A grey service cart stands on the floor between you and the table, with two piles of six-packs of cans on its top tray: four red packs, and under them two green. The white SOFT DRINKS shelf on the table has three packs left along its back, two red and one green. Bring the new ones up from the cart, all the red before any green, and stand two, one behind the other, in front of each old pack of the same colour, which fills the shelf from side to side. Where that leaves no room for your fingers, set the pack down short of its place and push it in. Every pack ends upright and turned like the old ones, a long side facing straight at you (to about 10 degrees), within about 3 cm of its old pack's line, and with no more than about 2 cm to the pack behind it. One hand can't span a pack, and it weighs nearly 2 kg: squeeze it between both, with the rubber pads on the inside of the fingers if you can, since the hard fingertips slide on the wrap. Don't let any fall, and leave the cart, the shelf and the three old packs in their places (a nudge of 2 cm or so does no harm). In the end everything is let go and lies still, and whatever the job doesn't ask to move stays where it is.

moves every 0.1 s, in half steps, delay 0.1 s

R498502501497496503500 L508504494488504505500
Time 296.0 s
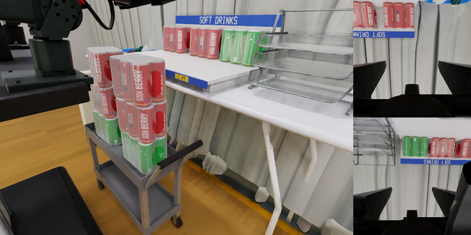C527 R491493383571511570430504571086 L403492478570517570429500571085

R495504505494490509500 L515508487479506511500
R490508506493486513500 L523510481469510517500
R488510507492484515500 L525514481466510521500
R488512507490482516500 L526516478464510520500
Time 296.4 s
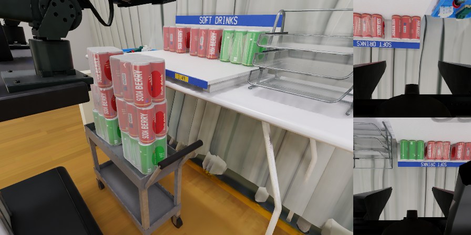C527 R490493383566517573426502567086 L406493476571533562433505574085

R486512509490480514500 L527516476464510520500
R484512508492480515500 L529516474464508520500
R484512506492480515500 L531518473462508520500
R485512504492482515500 L530518470462508520500
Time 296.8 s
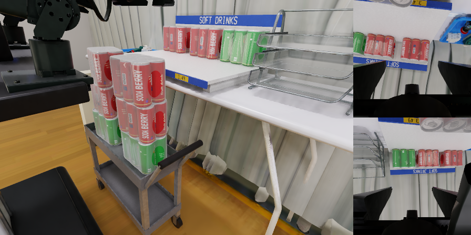C527 R488495384556527578419497559086 L412496471569555547437513576085

R484514506493480513500 L530518470464508520500
R485514504493480513500 L533518467464508522500
R485514504495480513500 L533520465462508522500
R483516502495480513500 L533520465462508522500
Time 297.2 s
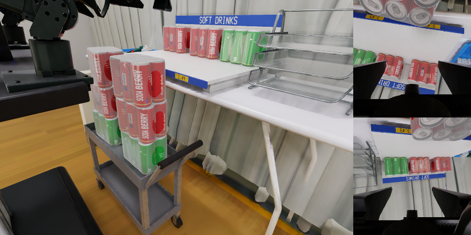C527 R486497384545535582414492551086 L418499466563572531439521576085

R483516502495478513500 L534520463462508522500
R483516502497478514500 L536520461464506522500
R483518502499478514500 L535522459464506522500
R483518502499480514500 L535522457464506522500
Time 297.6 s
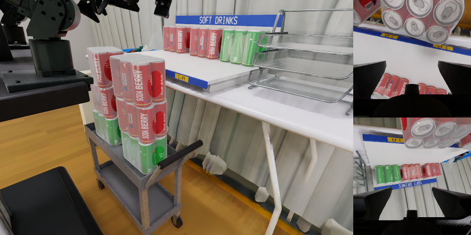C527 R484500384530542586410484539086 L426503459550586506438531572085

R484518500499480512500 L538522456463506524500
R484518500501478513500 L541522450463504524500
R483520502503478513500 L540524446463504526500
R483520502505480514500 L541526442465502526500
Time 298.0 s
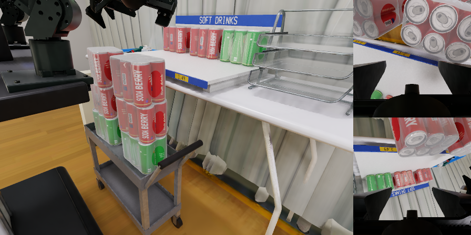C527 R482504384515545588408475529086 L434507451537592484436538567085

R485522503505480514500 L539526440465502526500
R487514503504486507500 L525518457475500519500
R487514503504486507500 L523518456479500520500
R487518503505484512500 L531520448476500523500
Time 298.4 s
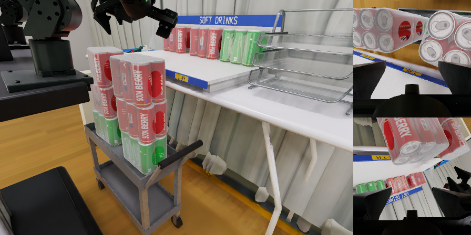C527 R480509385503545589408467520086 L442511442525591467431541560085

R487518503503486511500 L526520451477502519500
R486516505506486508500 L522520450476500521500
R488518505508486510500 L527520449476500521500
R488518505508486510500 L525522448478500521500
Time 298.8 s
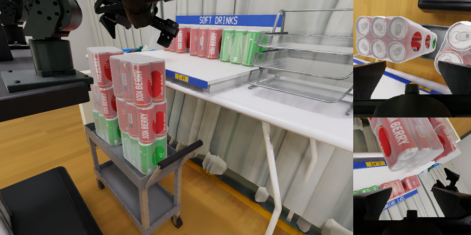C527 R479513385492544590409460512086 L449515433515588454427541555085

R491506504507492506500 L510514467486500515500
R491504504505494503500 L506512475488500514500
R491508504505494505500 L508512475487500513500
R491510504506492508500 L509514473487500513500
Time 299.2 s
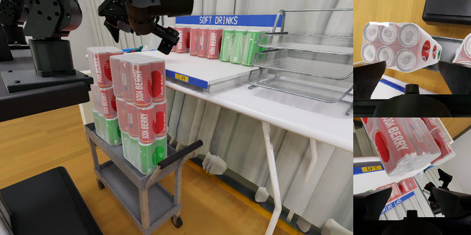C527 R478515385487542590410457507086 L452517427509585447425540552085

R493506504507494506500 L506512477489500512500
R493502504505496505500 L504510483491500510500
R493502504505496505500 L502510484492500508500
R493504502505496505500 L500510484492500508500
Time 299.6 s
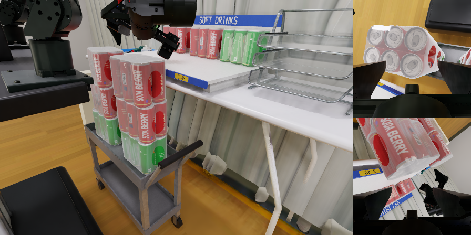C527 R477518386482540590411454503086 L455519423505581442423540549085

R491504502505496505500 L502508484492500508500
R491502502505496505500 L502508484493500511500
R493500502505498505500 L498508489494500509500
R493496502 L493508494496500507500
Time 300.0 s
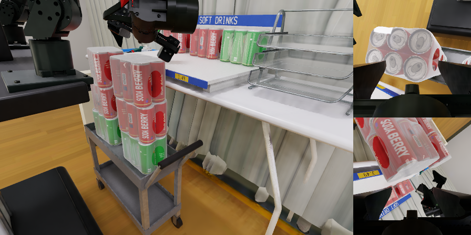C527 R477519386480540590411454501086 L457519421503579439422540548085

R493496502 L493506496499500506500
R493496502 L494506499
R496496501 L492506498
R498496501 L492504498
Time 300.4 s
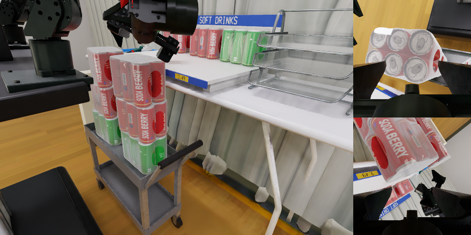C527 R477519386479539590412453500086 L457520420503579438422540548085

L494504499
L496504499
hold
hold
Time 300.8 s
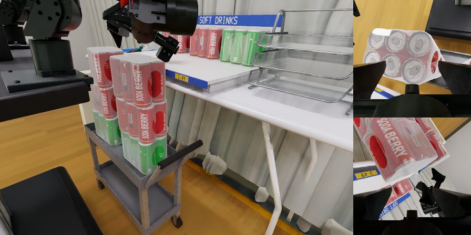C527 R477519387479538590412452500086 L456520420501579438421538548085

hold
R498502489 L502502492498502501500
R498504481500502498500 L504502484
R495528486 L504524484496502501500
R495548497 L504546491
R500554502 L504554499
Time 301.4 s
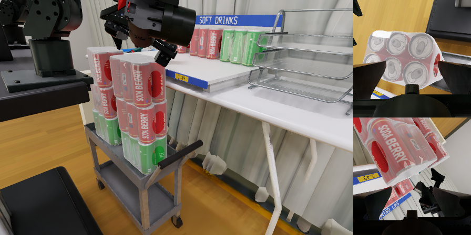C527 R476522384480537591413451500086 L456523418499578437421538548085

R503548503 L504548501498498500500
R503530505 L507530498496498499500
R501516506 L507516496
R496506507 L510504494494498501500
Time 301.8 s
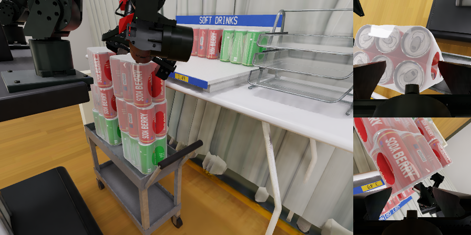C527 R475530385480537591412453500086 L456531417499577436420538547085

R492502508 L514500493492498500500
R492498508502500500500 L515494489490498500500
R492496508504500501500 L514490485486498497500
R486492507507498506500 L522480479481498493500
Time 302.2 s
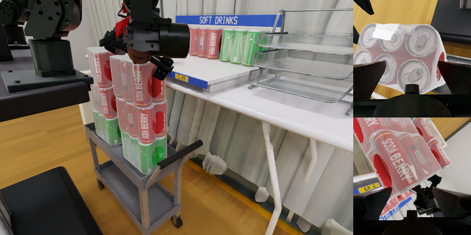C527 R473530386479537591412452500086 L459532416499574433420540545085

R482488508510498509500 L530468468474498488500
R496490507509494504500 L537456458467496482500
R509490504508492500500 L546446447459492476500
R523496497504478499500 L550444446457478473500
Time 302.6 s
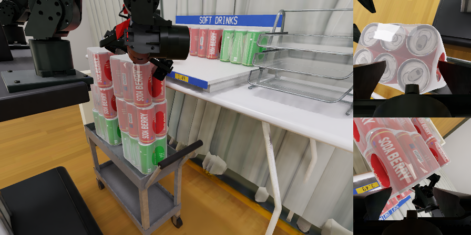C527 R474530387478534591413451498086 L459531416500572430418540541086

R529502493500466502500 L553446451460466472500
R515504489497460505500 L552452463468464472500
R502506484494458507500 L549458475476464473500
R488508483499468504500 L535472492471472483500
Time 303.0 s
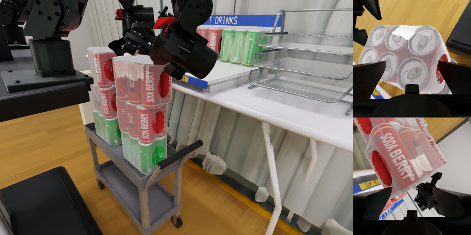C527 R483530387462534586415451481086 L462530412519563425413546517086

R481508483506478499500 L524482504465480491500
R483508486511486497500 L516488510460484494500
R486506488512488495500 L511494513461484499500
R486506490509488496500 L509496513467486498500
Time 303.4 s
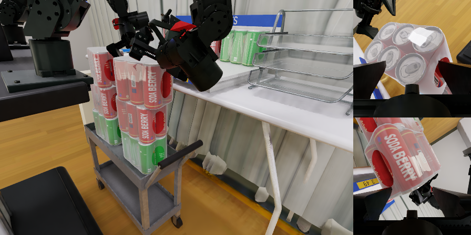C527 R484531385455529584415457470086 L462531413530549418411545494086

R485504492506490499500 L510496511474486496500
R474504489501488506500 L515488506486490488500
R462504489493484511500 L522482503494492482500
R452502486490482514500 L527474500499494477500
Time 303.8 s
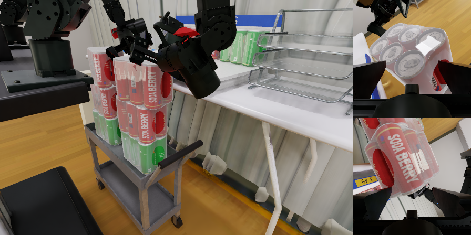C527 R484532385454526585415461465086 L462531414537537415411541479086

R445502482488478518500 L531468499501496471500
R444498484487478519500 L534454496500498467500
R439494487487478521500 L537440492497502462500
R435490486488478524500 L538428489495504460500
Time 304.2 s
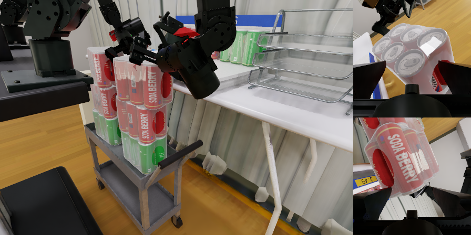C527 R484532385454525585415461465087 L462531414541534415413543475086

R433486488488478526500 L538416487492506455500
R429482489489476526500 L539406485491508453500
R426478490489476528500 L539396483491510451500
R426468490489474528500 L537390484491512451500
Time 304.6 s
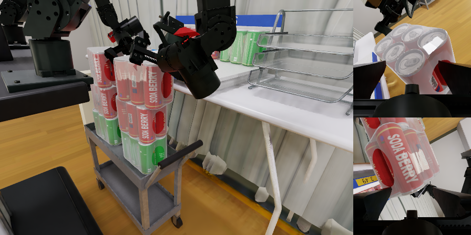C527 R484532385455526585414462466087 L462531415545533417415544472086

R424460490489474530500 L535382484493512453500
R422456489489472530500 L531378483492512455500
R420454489487472530500 L529380482492512457500
R420452489487470530500 L527382484494512457500
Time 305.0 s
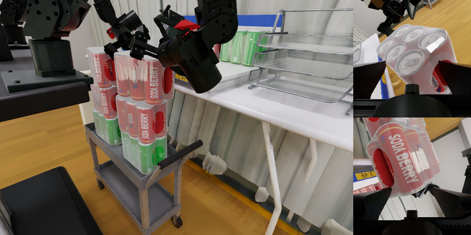C527 R485529385455525586414463466087 L463527415547532417416546470086

R418452488486470532500 L527382484494512457500
R418464488486470532500 L527394484493514459500
R418476488487470530500 L527406482496514458500
R419482486487470530500 L527412482496514458500
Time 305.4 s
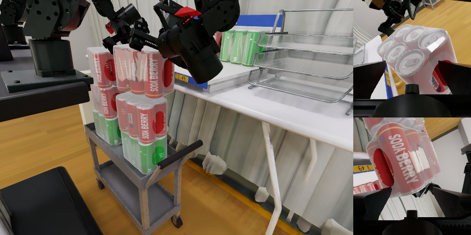C527 R485523386455525586414463466087 L463521415548531418417546469086

R421482487487470530500 L529412482496514458500
R421482487487470530500 L529412482496514458500
R421482487487470530500 L529414482496514458500
R421482487487470530500 L531414483496514456500
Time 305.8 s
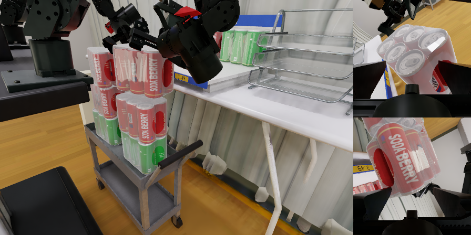C527 R485523386455525586414463466087 L462521415548531418417546469086

R421482487487470530500 L531414483496514456500
R421474487487468530500 L529404484496514456500
R420464489487468528500 L527396484496512456500
R418452488487468528500 L522384485496510456500
R416444490485466527500 L522378487496510458500
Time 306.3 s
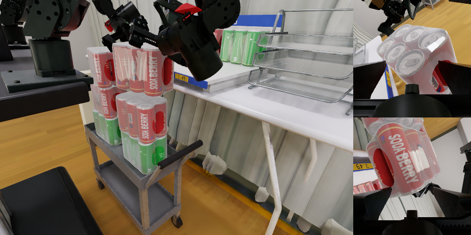C527 R485521386455525586414463465087 L462519415548532418417546469086

R414444489485466529500 L517376490498510458500
R410444488485466529500 L513378491497508460500
R406452489485466529500 L508386492497506460500
R404458489485466529500 L506392493497506460500
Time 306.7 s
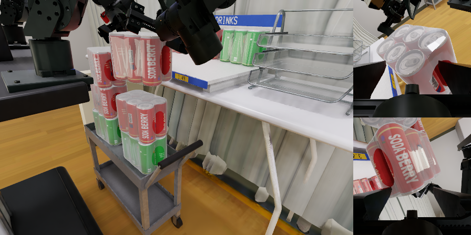C527 R483513387453525585414464463087 L460512416550532419418547467086

R407462492485466529500 L507396498499504461500
R413462495485466527500 L508396502499504461500
R421462501485468527500 L515396506500502459500
R429462505486468525500 L520396511502502459500
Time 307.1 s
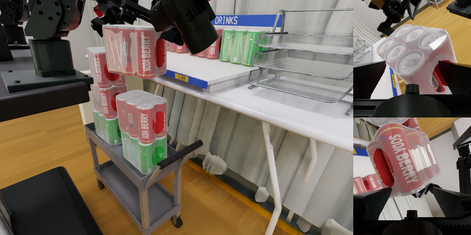C527 R479509389450525583416464460087 L455507417553532421419546464086

R438464510486470525500 L530400513502502459500
R445468513486472523500 L536404515502504459500
R453472515486476523500 L540408514502506459500
R456472518486478523500 L544406515502506459500
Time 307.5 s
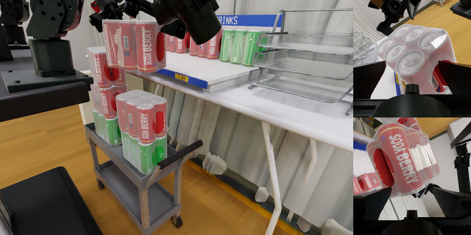C527 R480506393446525580418465456087 L455504420555533423420545461086

R462474522488480524500 L546406515502508457500
R464476522488482524500 L548410516502508459500
R463478524488482524500 L546412513502510459500
R463478524488482522500 L545412511500510459500
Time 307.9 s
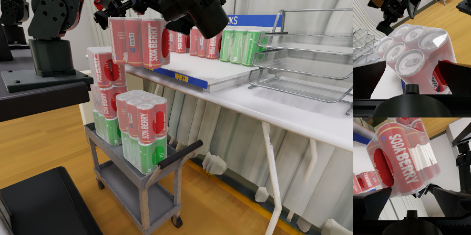C527 R484504398445525579418465454087 L458502424557533425421545459086

R463478524490484522500 L545412509500512457500
R463478524490484522500 L547412509500512457500
R464478528491484520500 L547412509502512459500
R466476531491484520500 L546412507500514459500
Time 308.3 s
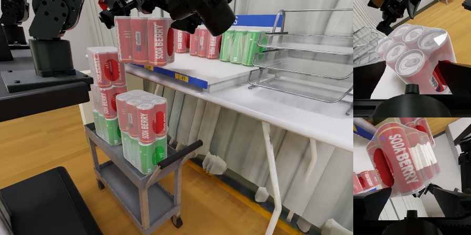C527 R488503402444525579419465453087 L461501428558533425421545458086

R465476533493486521500 L544412507500514459500
R465478533493486521500 L544412505500514459500
R465476535493488521500 L545412503500514459500
R466474537495488521500 L545412503498514456500
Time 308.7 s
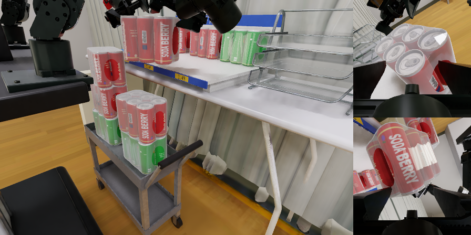C527 R491503407443525578420465452087 L465501432558533426421545458086

R465476541497488522500 L543412502498514456500
R465474543497488522500 L543410502498516456500
R465472543497488522500 L543410500498516456500
R464472545497488522500 L544410498498516456500
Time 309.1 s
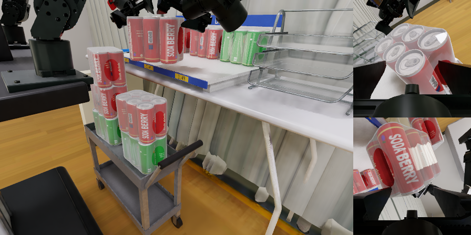C527 R496503411442525577420465451087 L469501436559533427422545457086

R462476544498490524500 L542414498498516458500
R462476546498490524500 L542414496498516458500
R462478548498488524500 L542416496498516456500
R462478548499488522500 L542418496498516456500
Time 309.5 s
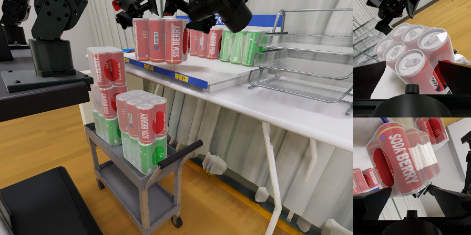C527 R500504416441525576421465450087 L472503440560534428422545456086

R456482547499488522500 L541422493498516456500
R454484544499488522500 L539422491498516456500
R451486542499488522500 L538424489498516456500
R447486539498488524500 L536424486501516455500
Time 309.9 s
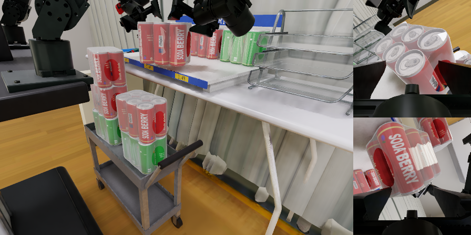C527 R503507419439525575422465448087 L475506443561534428423545455086

R443484538499490522500 L532422487500516457500
R442482537499490522500 L530422489500516457500
R441478539499492520500 L524424494500516459500
R441476539501494521500 L521426497499516461500
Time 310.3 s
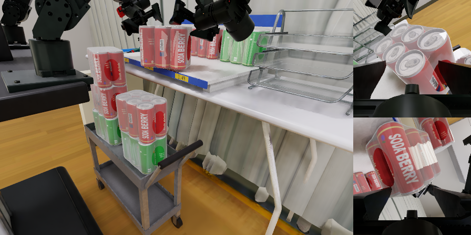C527 R503510421438525575423464448087 L475509445561534429423544454086

R443474540501494521500 L521428499499516463500
R445468540502494519500 L521428499499516463500
R446472543504496517500 L516438502498516467500
R447476541504496517500 L513444505497516468500
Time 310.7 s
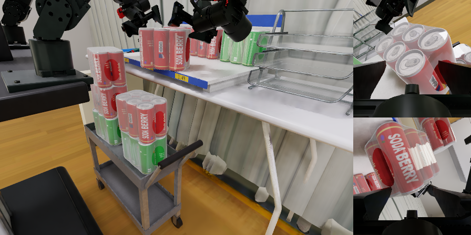C527 R502511423439525575423462449087 L475510448561534429422544455086

R449476539504496517500 L514448503497514470500
R453478534502494517500 L514454501498512473500
R453480532502494517500 L515458499500510475500
R454482530503494515500 L513460499499508477500
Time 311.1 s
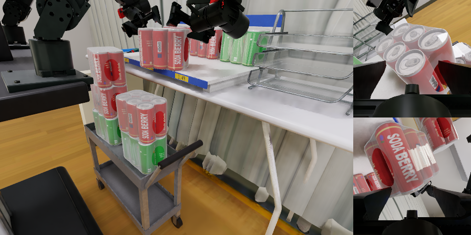C527 R501511425439525576422462450087 L474510451560533427422545456086

R456484528503494515500 L514464501499508477500
R457486526503494515500 L514468503501508480500
R457488525503494515500 L511472505500506482500
R457488525501492513500 L511474505502506482500
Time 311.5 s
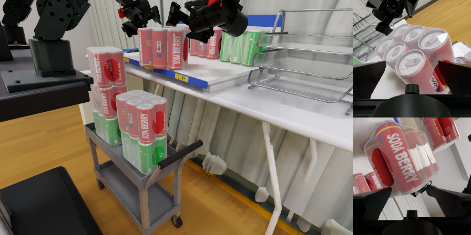C527 R500511426440524576422461451087 L473510452559533426422545457086

R457488523501492513500 L514474501502504482500
R460488519501492513500 L515474499502504482500
R460488519501492513500 L515474497502504482500
R458490519501492513500 L515474497502504482500
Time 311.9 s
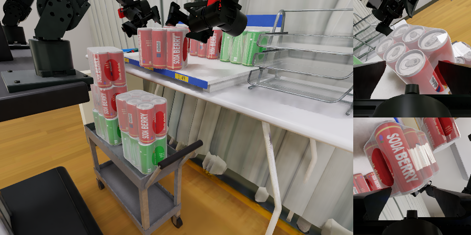C527 R500511427440524576422461451087 L473510453559532426422545457086

R458490519501492513500 L515474497502504482500
R460488519501492513500 L515474497502504482500
R460488519501492513500 L515474497502504482500
R459490517501492513500 L515474497502504482500
R451482523502498517500 L516468502510510478500
R444474528504504519500 L515460506516518475500
R430466532503506523500 L514456512526524471500
R420460534502504527500 L514450512531528466500
R415460537502500525500 L514450510532530462500
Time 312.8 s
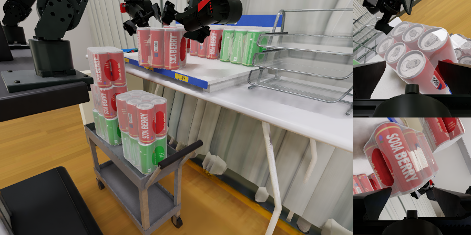C527 R497511428447526581418459460087 L473509456553540425419551470086

R411464536501496523500 L514450503528532462500
R409466536502496519500 L516452500524532461500
R403468534504496517500 L517454496520532460500
R401472536507496514500 L518454494518532459500
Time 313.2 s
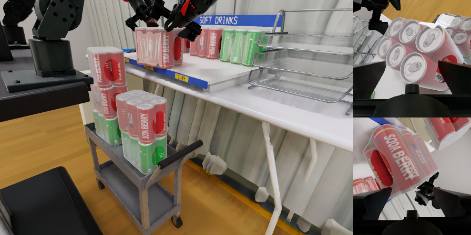C527 R491510432460531586414454476087 L471508462543554428421561499086

R396476537507496512500 L520456495517532457500
R394474538508496510500 L520458493515532456500
R394474540508496510500 L523458491513532456500
R407478535508494510500 L518468492509528463500
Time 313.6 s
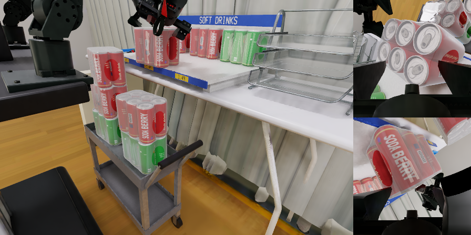C527 R485510436478535591410456495087 L469506467536563432431567526086

R421480530506492508500 L516476494506522468500
R451490517503494505500 L512486495503512480500
R477500509501498502500 L506496499502506490500
R495506503500502502500 L501502502503504495500
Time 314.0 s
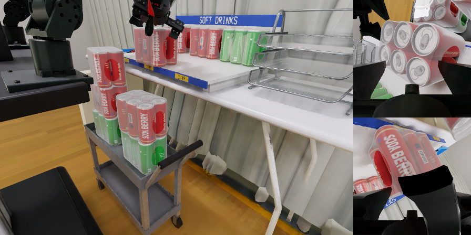C527 R483510439489537592410458507087 L468506469534566433439570538086

R513510497496508499500 L496506507505502497500
R518506492496508499500 L489506512505502497500
R521498489496508499500 L482502514505502495500
R520462495494514501500 L466498512512504486500
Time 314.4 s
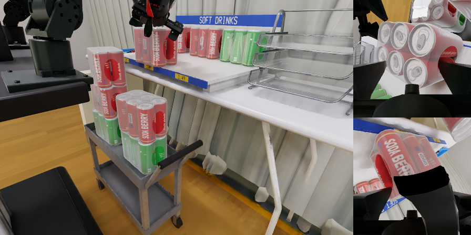C527 R482511438490540591411456509086 L467507470533567433440569540086

R516434500489518502500 L450502511515504479500
R490436514488516507500 L445502507519506474500
R466458523486514515500 L445504507519506472500
R466478521488512514500 L457504506516506477500
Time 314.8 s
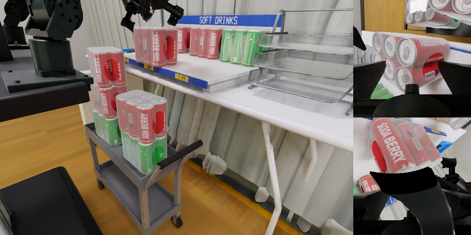C527 R481500439495544589413454518086 L457508470539568438447572546086

R461484524490510514500 L460502505516506477500
R455490526490510514500 L454502501516506475500
R448492528490508516500 L452500503519506474500
R444494519488508516500 L452500503519504472500
